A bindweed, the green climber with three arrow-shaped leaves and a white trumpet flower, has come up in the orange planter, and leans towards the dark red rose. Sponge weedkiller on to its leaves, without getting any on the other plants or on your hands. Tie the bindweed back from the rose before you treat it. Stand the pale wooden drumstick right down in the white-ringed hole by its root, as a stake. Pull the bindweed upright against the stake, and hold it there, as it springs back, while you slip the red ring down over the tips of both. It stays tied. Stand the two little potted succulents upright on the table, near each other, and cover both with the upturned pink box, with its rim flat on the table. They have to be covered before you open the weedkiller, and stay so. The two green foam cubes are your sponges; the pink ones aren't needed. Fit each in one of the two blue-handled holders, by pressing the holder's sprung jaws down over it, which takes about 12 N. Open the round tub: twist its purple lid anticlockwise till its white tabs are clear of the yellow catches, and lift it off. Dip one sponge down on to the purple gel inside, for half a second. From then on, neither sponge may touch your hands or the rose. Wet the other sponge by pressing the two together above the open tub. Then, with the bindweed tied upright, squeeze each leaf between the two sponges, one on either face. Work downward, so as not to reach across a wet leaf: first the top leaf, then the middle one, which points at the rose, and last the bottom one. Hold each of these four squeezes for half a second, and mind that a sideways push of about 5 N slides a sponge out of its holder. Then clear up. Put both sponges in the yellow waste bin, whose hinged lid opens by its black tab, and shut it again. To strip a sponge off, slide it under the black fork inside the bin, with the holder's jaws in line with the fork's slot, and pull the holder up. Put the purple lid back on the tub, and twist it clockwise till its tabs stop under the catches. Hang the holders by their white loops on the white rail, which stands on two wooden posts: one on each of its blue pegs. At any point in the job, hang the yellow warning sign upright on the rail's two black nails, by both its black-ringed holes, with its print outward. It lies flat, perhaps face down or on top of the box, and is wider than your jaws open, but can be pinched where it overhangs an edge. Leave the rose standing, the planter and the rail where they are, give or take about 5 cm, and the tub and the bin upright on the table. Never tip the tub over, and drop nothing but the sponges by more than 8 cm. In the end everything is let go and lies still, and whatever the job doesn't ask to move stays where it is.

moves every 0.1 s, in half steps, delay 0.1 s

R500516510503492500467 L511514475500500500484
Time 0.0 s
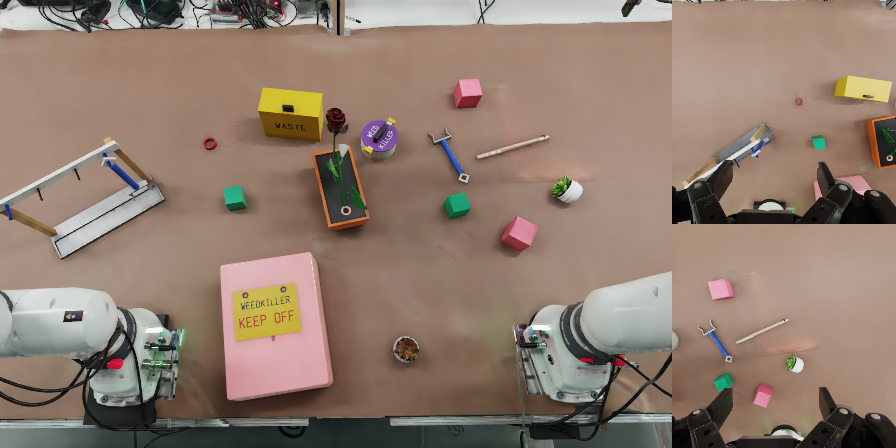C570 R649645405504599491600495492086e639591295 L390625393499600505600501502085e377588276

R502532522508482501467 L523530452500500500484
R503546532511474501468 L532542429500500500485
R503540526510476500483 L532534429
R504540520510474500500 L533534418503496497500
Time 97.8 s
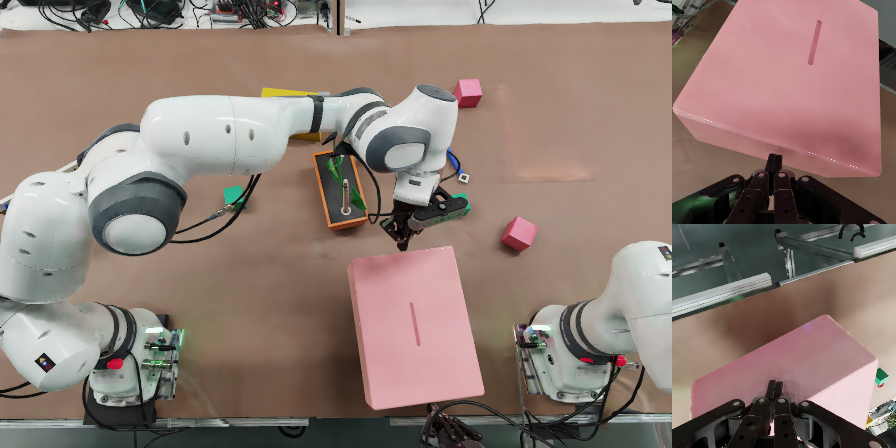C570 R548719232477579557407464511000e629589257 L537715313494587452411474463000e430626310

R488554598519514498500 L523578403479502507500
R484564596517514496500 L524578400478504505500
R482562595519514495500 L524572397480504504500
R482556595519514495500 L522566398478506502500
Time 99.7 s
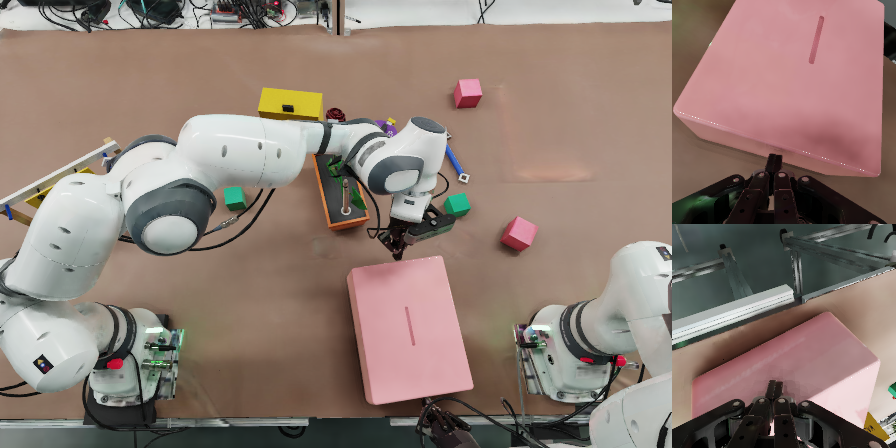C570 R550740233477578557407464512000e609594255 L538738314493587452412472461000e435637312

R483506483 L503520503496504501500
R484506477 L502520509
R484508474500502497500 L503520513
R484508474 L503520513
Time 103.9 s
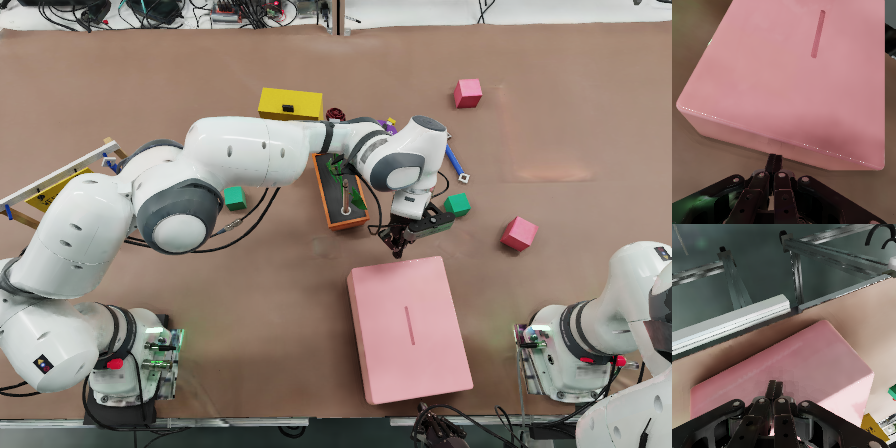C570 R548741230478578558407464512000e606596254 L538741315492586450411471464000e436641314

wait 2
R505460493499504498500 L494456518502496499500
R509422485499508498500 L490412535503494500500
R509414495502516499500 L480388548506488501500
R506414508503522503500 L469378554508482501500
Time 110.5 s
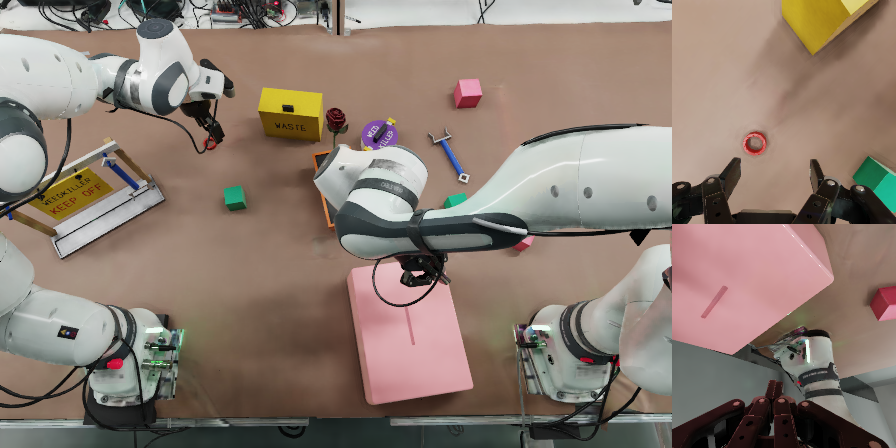C570 R557700291565563457559493580000e605596285 L413739401501600498570498428072e386602312

R486496546495538494500 L446568535505474503500
R483496558492546494500 L456550531504480502500
R481498568489552493500 L469530528504486502500
R477500576488558492500 L483508527506492501500
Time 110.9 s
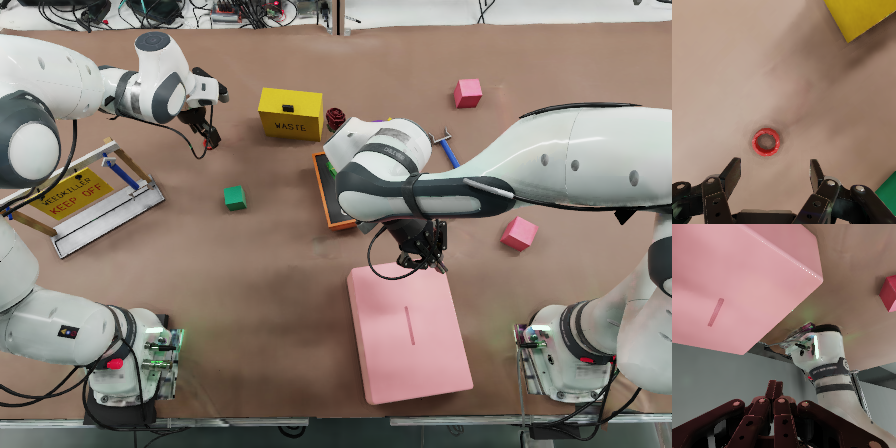C570 R556699297558559444572495569000e604598290 L407748403500600498576499435072e386605317

R477502582486560493500 L492492528506494501500
R472504583486560493500 L493488529506494501500
R472506583486558493500 L493488526506496501500
R469506582488558492500 L493488526506496501500
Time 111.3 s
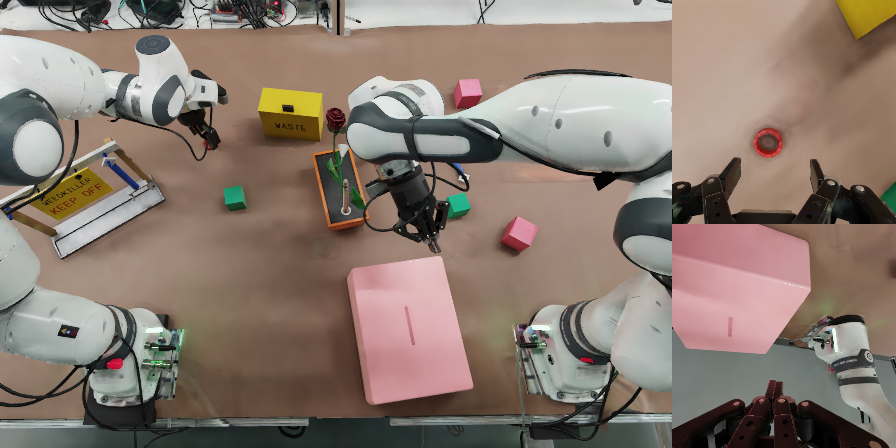C570 R553700308540553426589498547000e602602298 L407750403500600498577499436072e386606318

R468508584489558493500e505532569 L492488525506496501500
R466510585489558493500e509532568 L492488525506496501500
R466510585488558495500 L492488525506496501500
R465512586488558495500 L492488525506496501500
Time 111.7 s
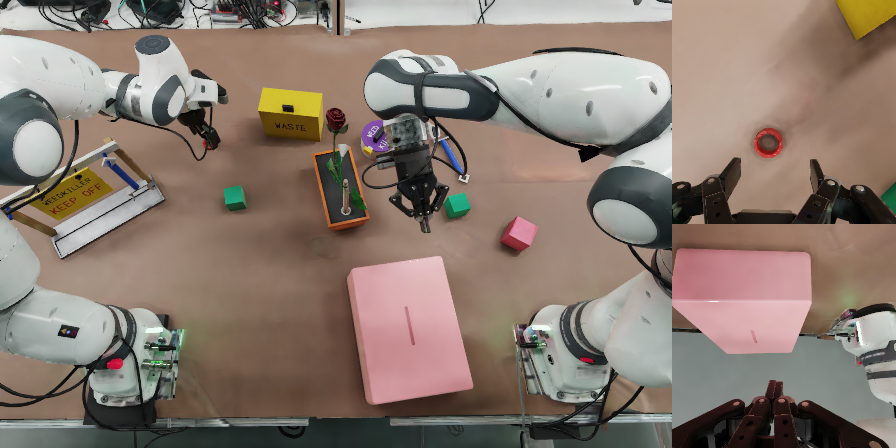C570 R549701319519548414598498520000e602606307 L407750403500600498577499436072e386606318

R462514586489558496500 L492488525506496501500
R460520587489558496500 L492490522
R460524590490558498500 L494494515
R457528593493560498500 L498496507
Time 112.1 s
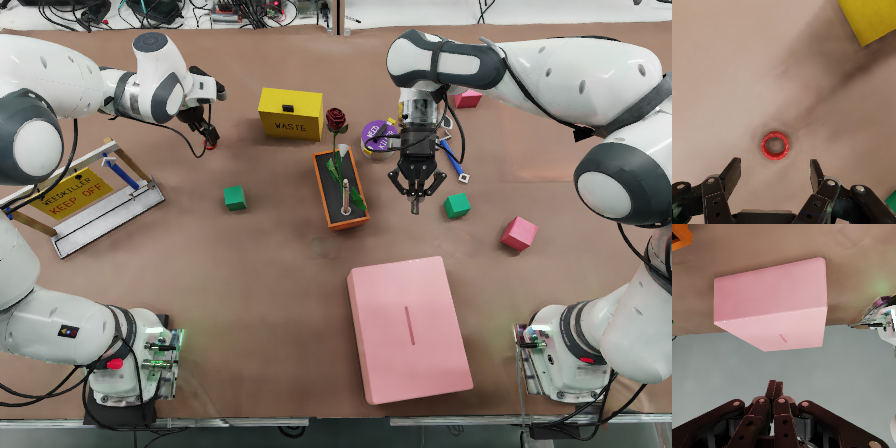C570 R544703330494541409600498492000e604610314 L406749405500600500578500437072e386606318

R457530595493560498500
R457532595493560498500
R457534595493560498500
R456538594493560498500
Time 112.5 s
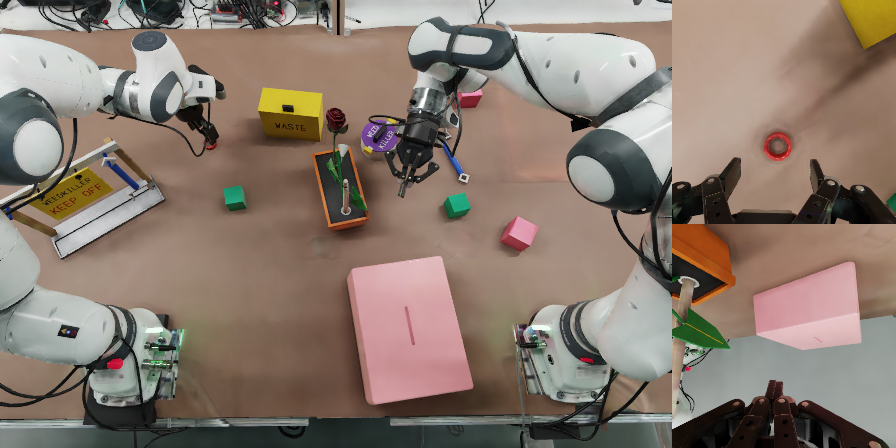C570 R537707342468537413594498465000e605614319 L406748406500600500578500437072e386606318

R454540592494562499500
R455542589496562498500
R456542588496562498500
R474530563496546498500
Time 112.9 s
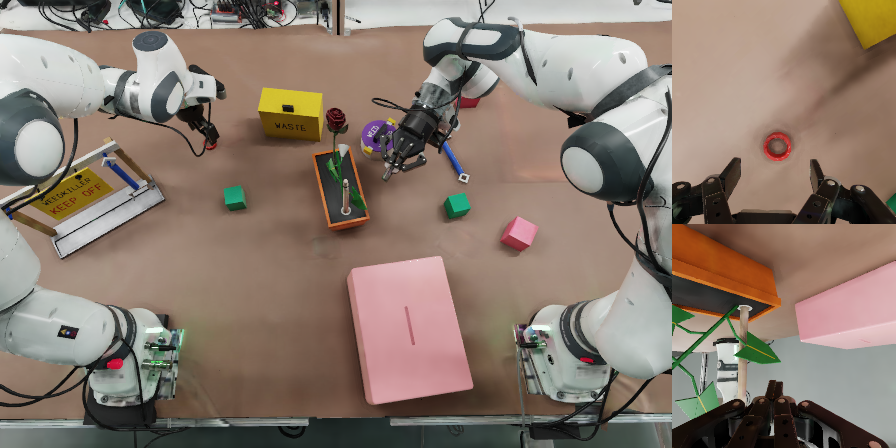C570 R528713355444534424580499440000e606616323 L406748406500600500578500437072e386606318

R476530562496544498500
R470532567497548500500
R476528559499542498500
R475532557499542498500
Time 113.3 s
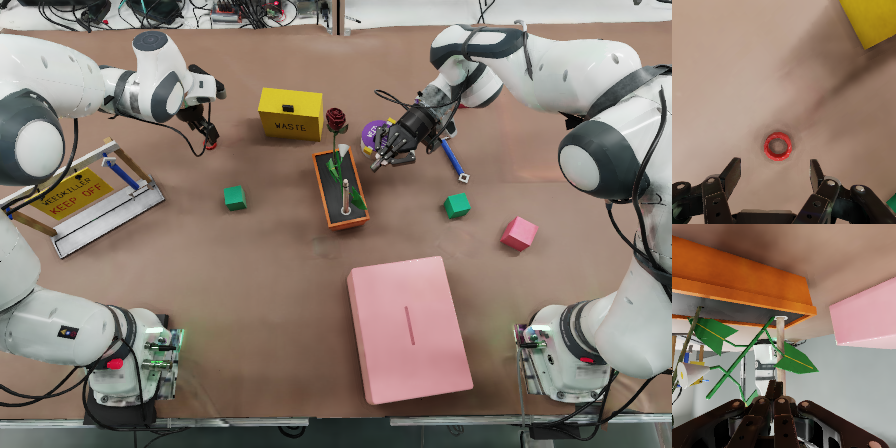C570 R522717364429532437566499425000e606618324 L406748406500600500578501437072e386606318

R475532554499540498500
R472532554499540498500
R485526538499530498500
R486524527499524498500
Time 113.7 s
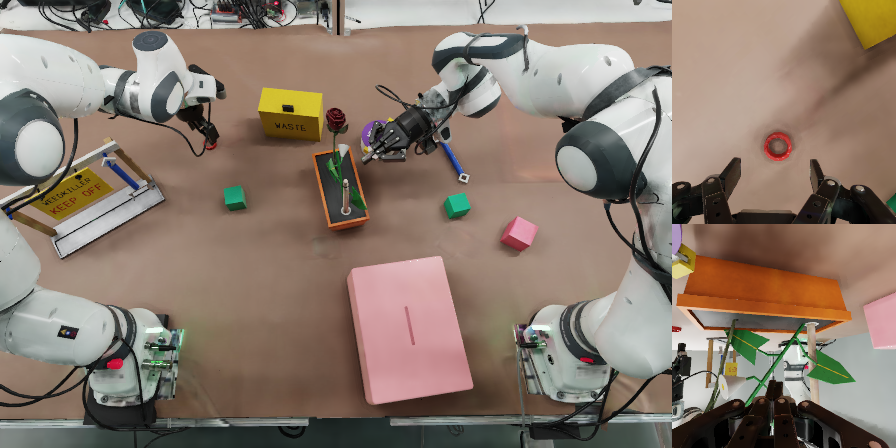C570 R517721371419531450552500415000e605618324 L406748406500600500578501437072e386606318

R485522520502520499500
R483522517502518499500
R483520514502516499500
R487520513503514497500
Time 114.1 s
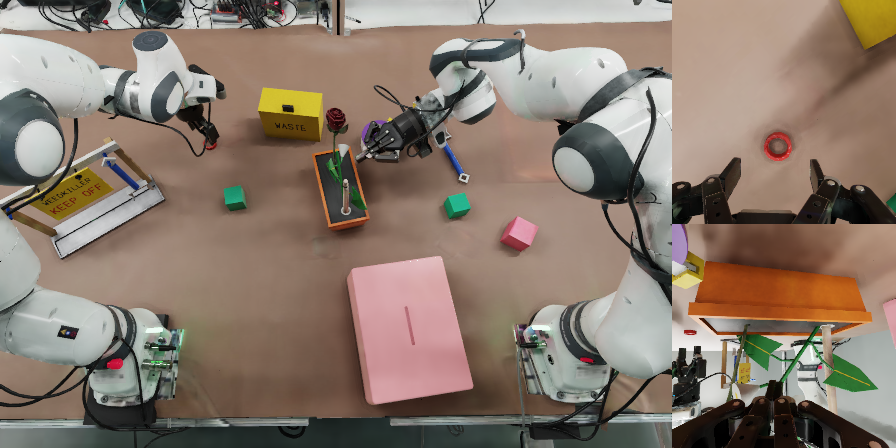C570 R513723373415530456546499411000e604619325 L406748406500600500578501437072e386606318

R490520513503514497500
R493518514503514497500
R493518514503514497500
R497516513503512497500
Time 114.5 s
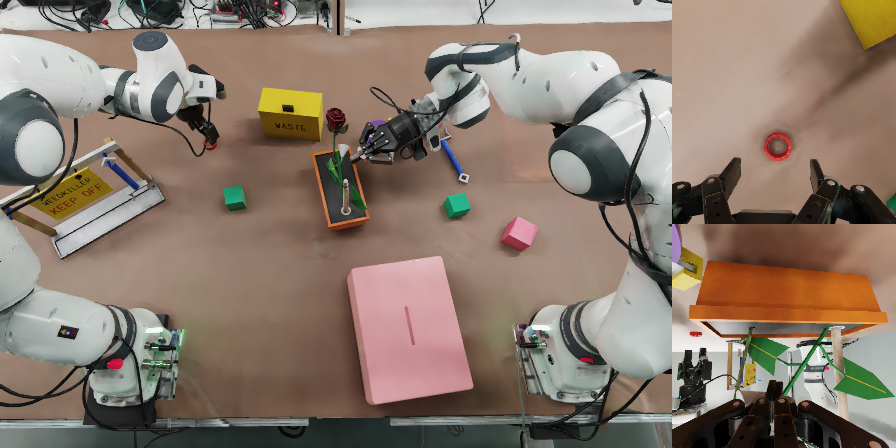C570 R510725374414530459543499409000e603620325 L406748406500600500578501437072e386606318

R502514512503510497500
R506512511502508499500
R509510511502508499500
R509508511502508499500
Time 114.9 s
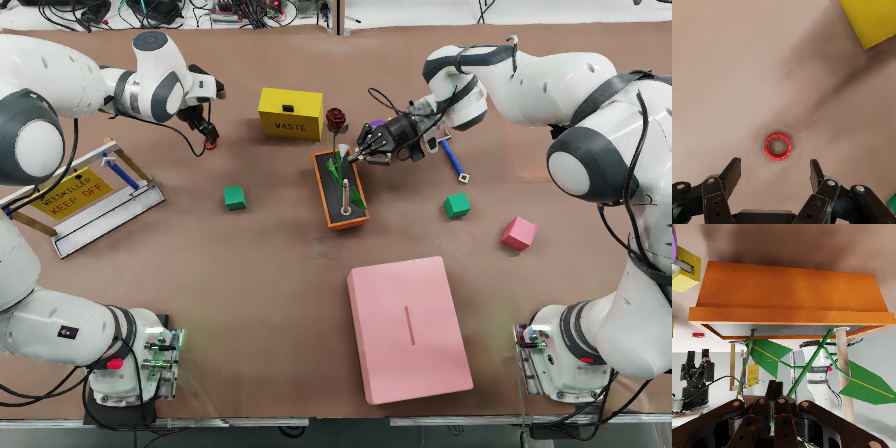C570 R509725374413530461541499409000e603620324 L406748406500600500578501437072e386606318

R509508511504508499500
R509508511504508499500
R510508510503506497500
R510508510503506497500
R510508510503506497500
R510508510503506497500
R510508510503506497500
R510508510503506497500
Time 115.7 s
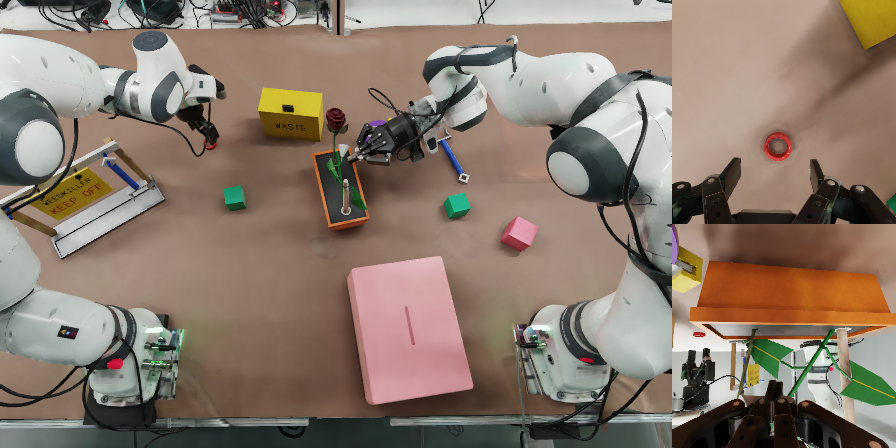C570 R509726375413530461541500409000e602620325 L406748406500600500578501437072e386606318

R509506508502506499500
R508502504
R507498502
R504494502
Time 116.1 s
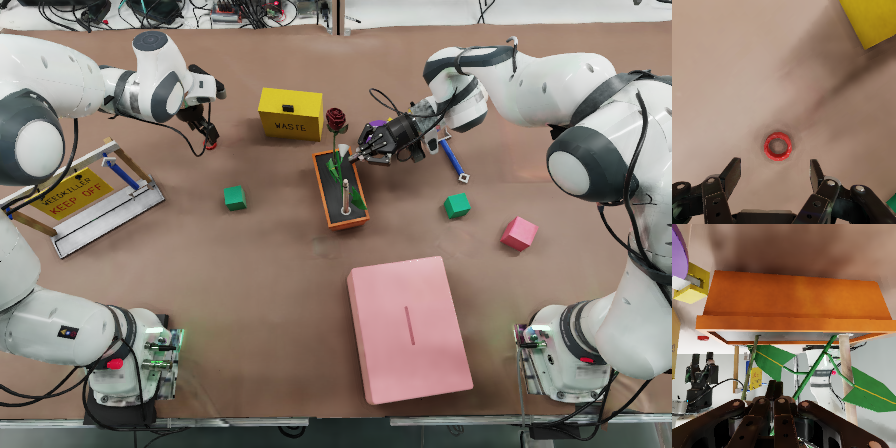C570 R509727375413531463539500408000e603620325 L406748406500600500578501437072e386606318

R504494502
R504492502
R504492502
R504492502
R504494502
R504492502
R503494500
R503494500
R503494500
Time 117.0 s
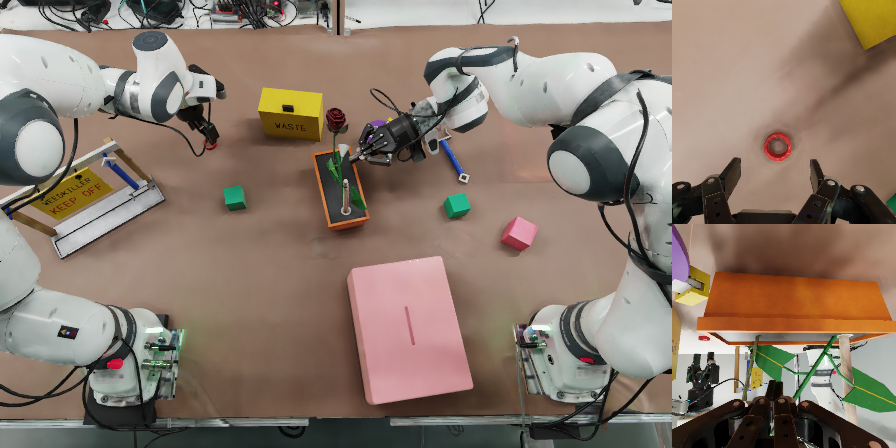C570 R510727375412531463539500408000e603620325 L406748406500600500578500437072e386606318

R503494500
R488498495 L500520503500498500500
R474504488 L498540504500494500500
R463508481 L498554504500494500500
R458512478 L498564504498494501500
R462514479 L498560507
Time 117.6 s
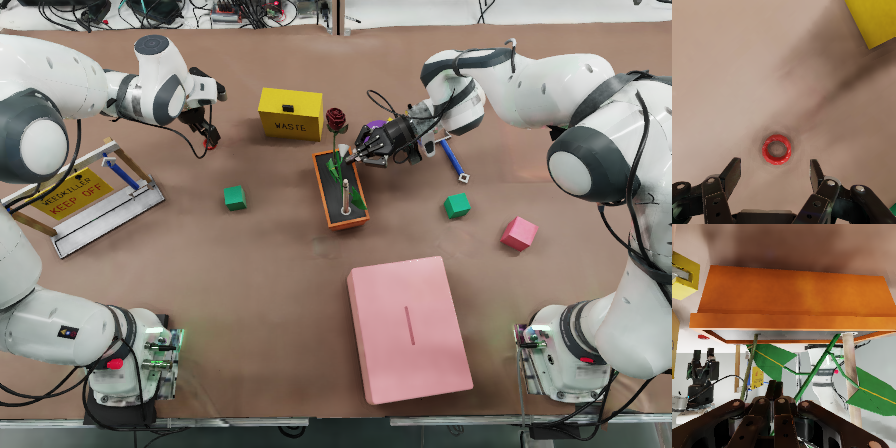C570 R506727374412530464538500408000e602620325 L406752406500600500579500438072e386608320

R466516484 L499552508
R478516492 L499534511
R485514494 L498520510
R486512493 L498508510
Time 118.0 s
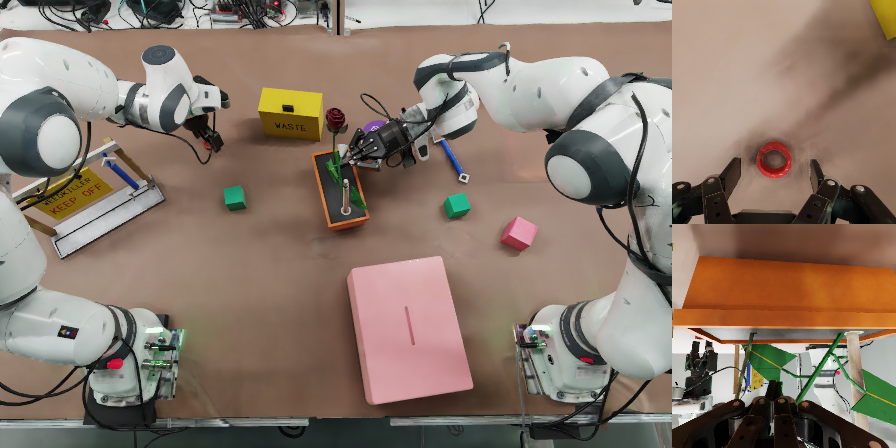C570 R503728372412531465537500407000e601620324 L406759406500600499579500439072e387611324

R488510492 L498504507
R490498482 L498502507
R493486472 L497504505
R494478461 L497504503
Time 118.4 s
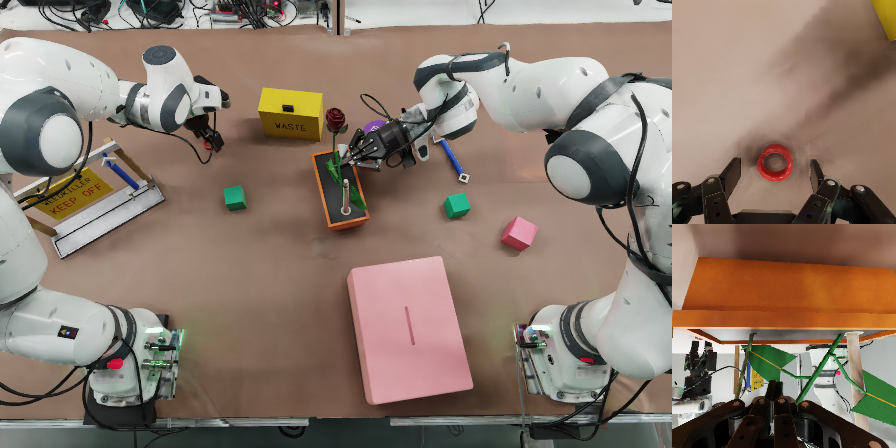C570 R503728372412531465537500407000e601620324 L406759406500600500579500439072e387612324

R496468451 L497504503
R499462446 L497504503
R505460447 L497504503
R508462444 L497504503
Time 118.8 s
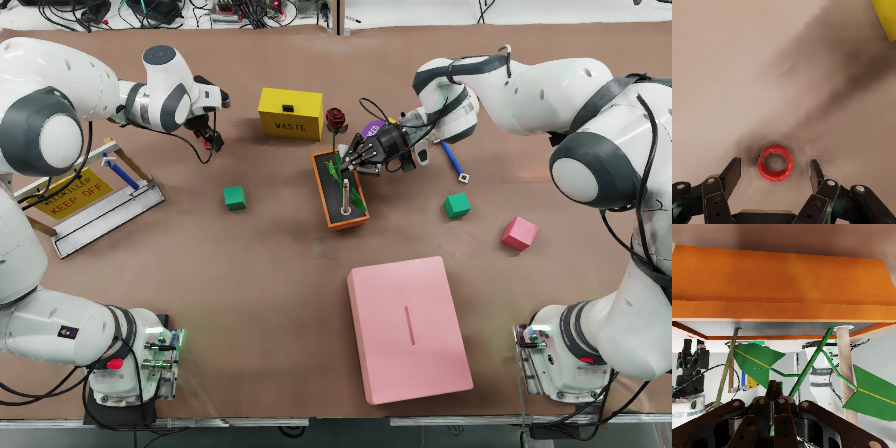C570 R503726367412530464538500408000e602618322 L406759406500600500579500439072e387612324

R508466441 L497504503
R510472443 L497504503
R508476447 L498504504
R506480456 L500504503
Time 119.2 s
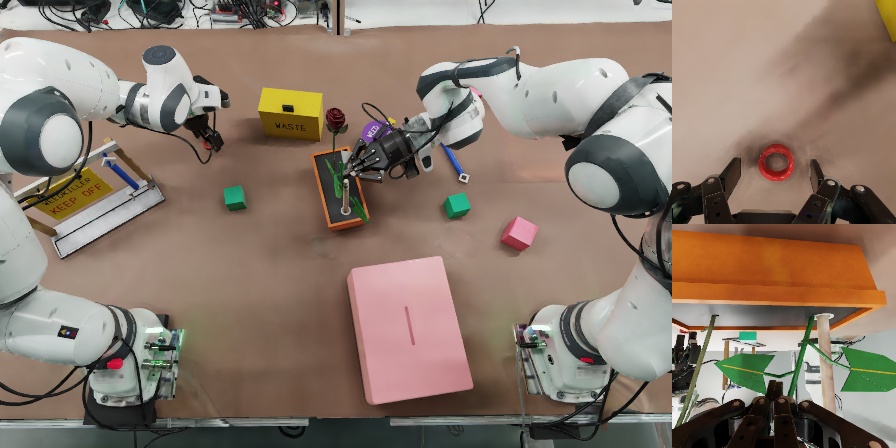C570 R504723361412531464538500407000e603613318 L405759406500600500580500440072e387612324

R505484462
R503484466
R503486469
R503486469
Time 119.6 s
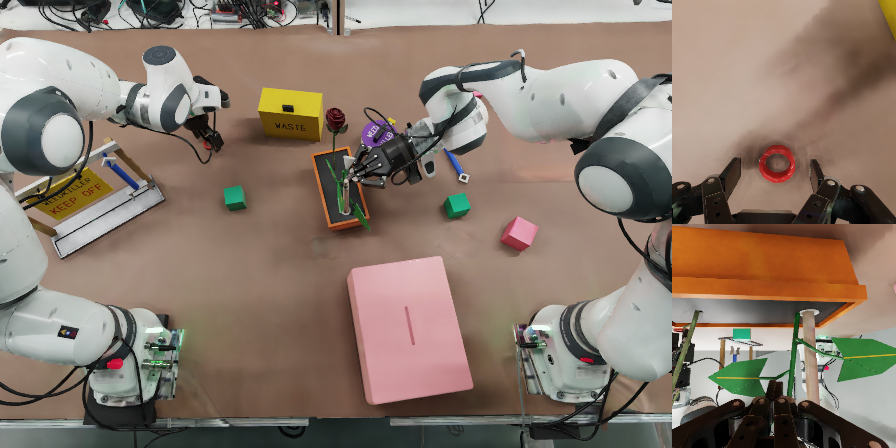C570 R505722357412531464538500407000e604611315 L405760407500600499580500440072e387612325

R503486469
R502486467
R501486473
R499486477
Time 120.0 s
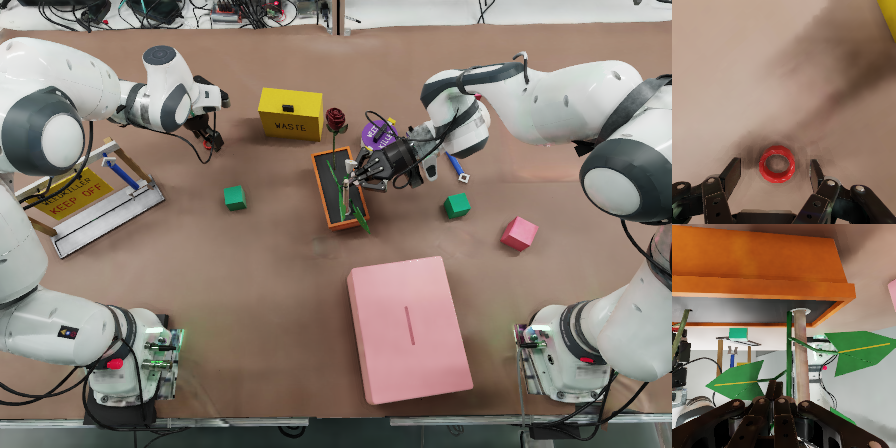C570 R506722355412531464538500407000e605609314 L406760407500600500580500440072e388612325

R499486483
R497486487
R497488487
R497488487
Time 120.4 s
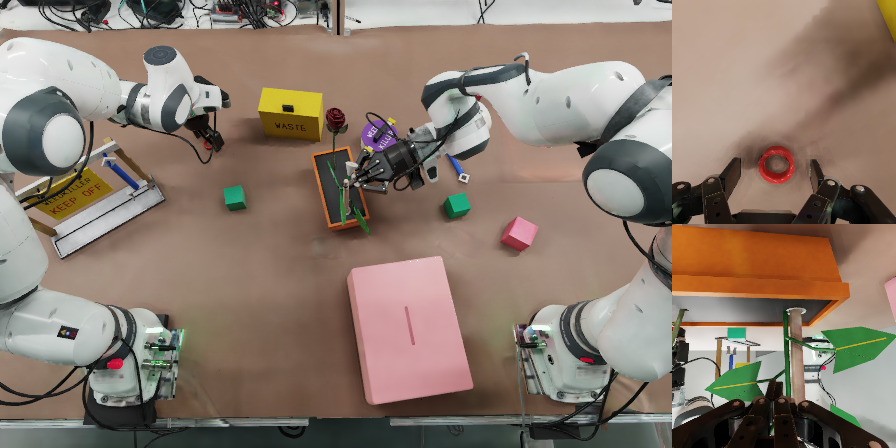C570 R506722354412531464538500407000e605609313 L406760407499600500580500440072e388612325

R497488487
R497488487
R497488487
R497488490
R496490493
R500494497
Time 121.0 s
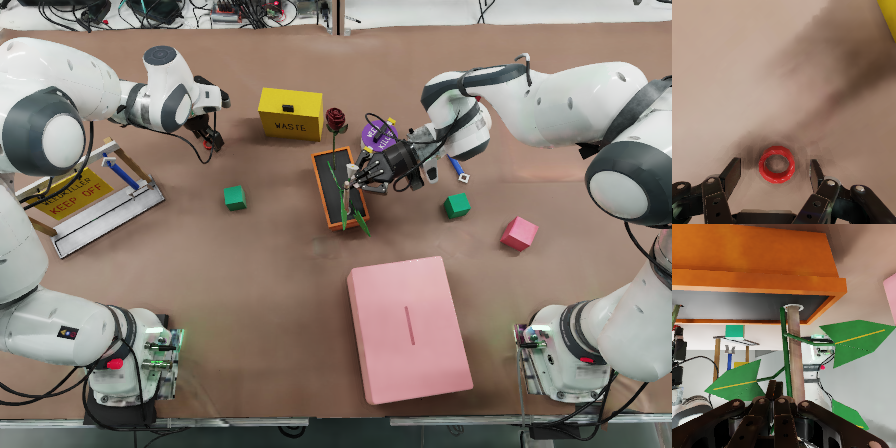C570 R505721353412531464538500408000e605608313 L406760407499600500580500440072e388612325

R500496497
hold
hold
hold
L500500500500500500460
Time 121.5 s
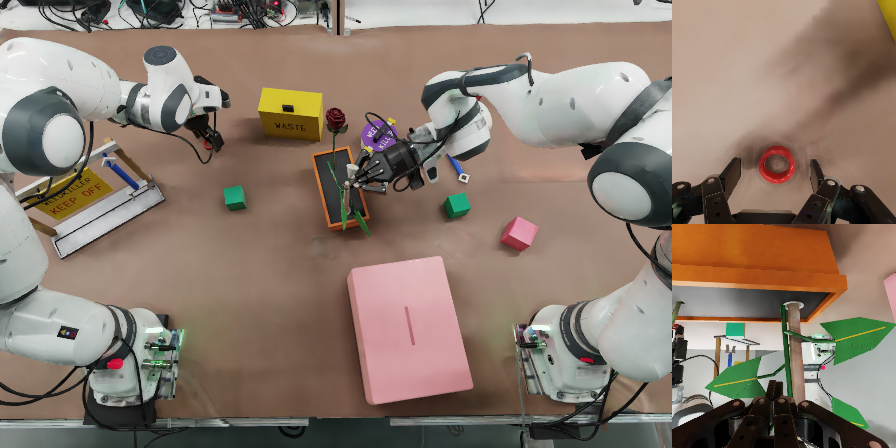C570 R505720353412531464538501407000e606607312 L406760407499600500580500440072e388612325

L500500500500500500460
L500500500500500500460
L500500500500500500460
L500500500500500500460
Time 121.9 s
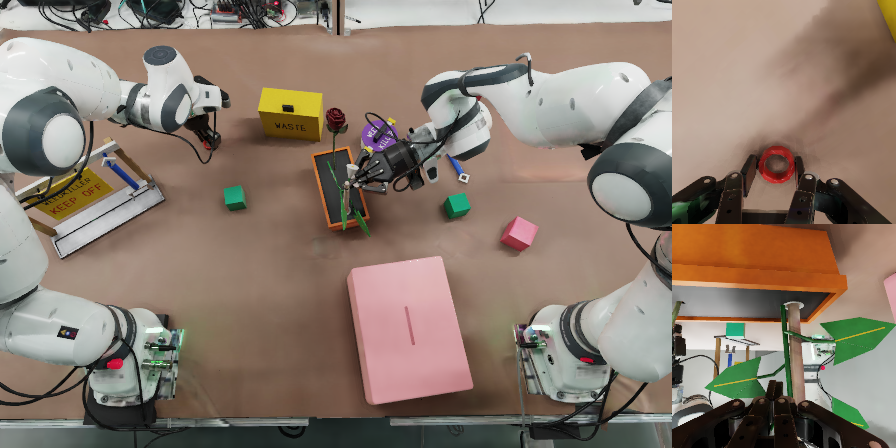C570 R505720353412531464538501408000e606607312 L406760407499600500580500440039e388612325

L500500500500500500464
L500500500500500500464
L500500500500500500464
hold
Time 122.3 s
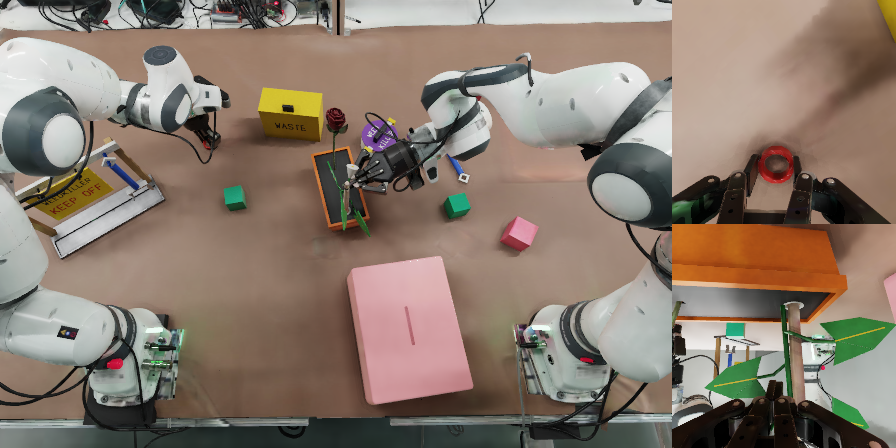C570 R505720353412531464538501407000e605607312 L406760407499600500580500440037e388612324

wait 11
L506452495500494500490
L514406491500490500490
L538370471500482500490
L559344449500476500490
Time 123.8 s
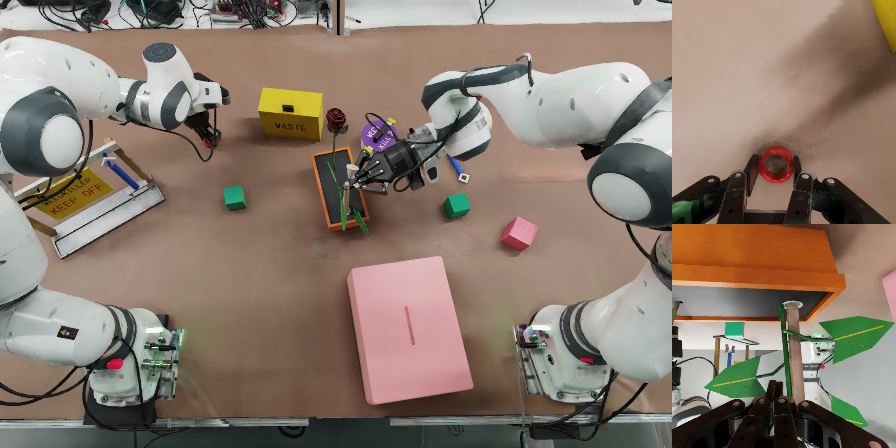C570 R506720352412531464538500408000e605607312 L407756408500600500582501443036e388611323

L548374445498480501490
L557384424497480500490
L561396413497480500490
L573396403497478500490
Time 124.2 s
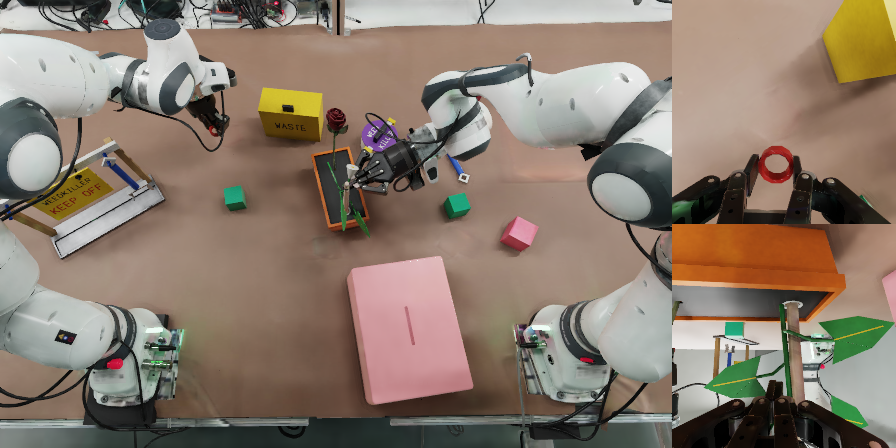C570 R506720352412531464538500408000e605607312 L417738405500600501588501452036e389602312

L586390397498478501490
L594388394498478501490
L597388391498478501490
L595394393497480500490
